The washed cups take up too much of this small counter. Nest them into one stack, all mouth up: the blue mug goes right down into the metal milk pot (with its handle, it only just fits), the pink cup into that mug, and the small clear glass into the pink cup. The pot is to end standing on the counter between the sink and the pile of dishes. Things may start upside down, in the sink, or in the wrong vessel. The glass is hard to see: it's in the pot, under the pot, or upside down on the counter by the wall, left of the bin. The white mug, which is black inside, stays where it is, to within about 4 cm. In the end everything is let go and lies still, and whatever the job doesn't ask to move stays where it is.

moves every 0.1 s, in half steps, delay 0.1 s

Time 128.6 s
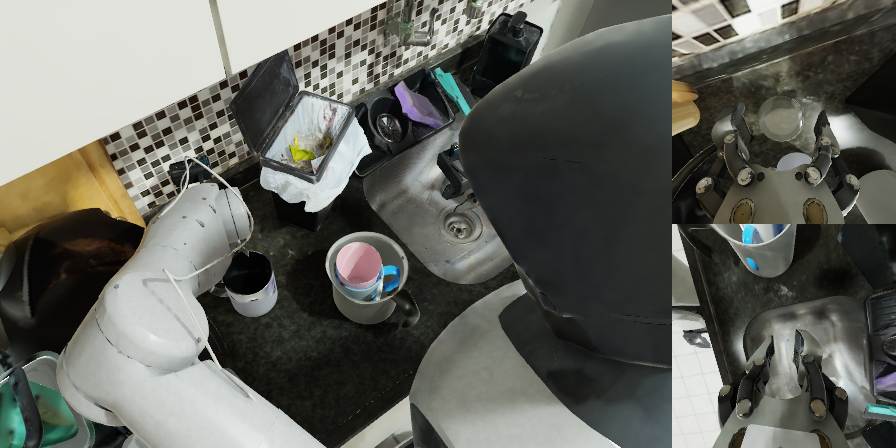C560 R550709380443579476459499591027e656650369 L441734383484585550594498533084e453628291

L504510506498500499460
L504500502501500498460
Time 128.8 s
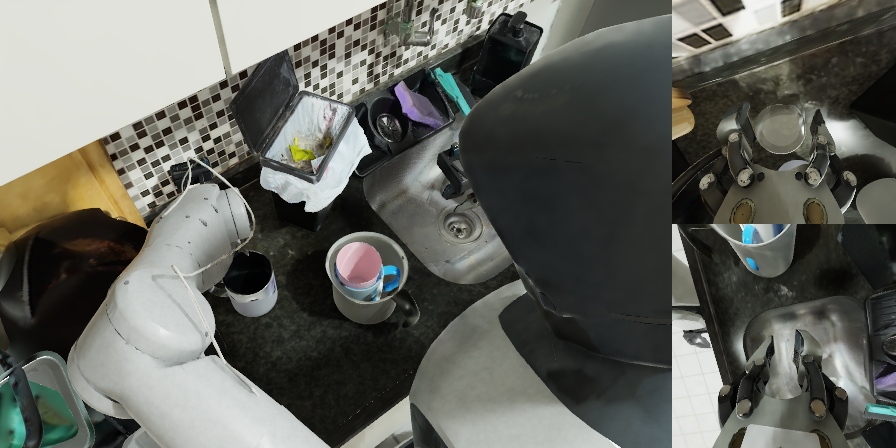C560 R550709380443579476459499591027e656650369 L441734383484586549594498533067e453629292

L504500500501500498460
L504500500501500498460
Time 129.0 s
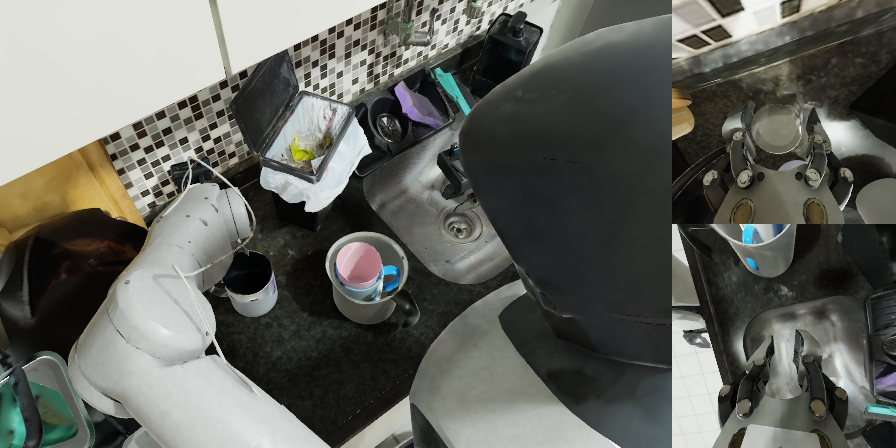C560 R550709380443579476459499591027e656650369 L441734383484585549594498533067e453629292

L504500502500500500460
hold
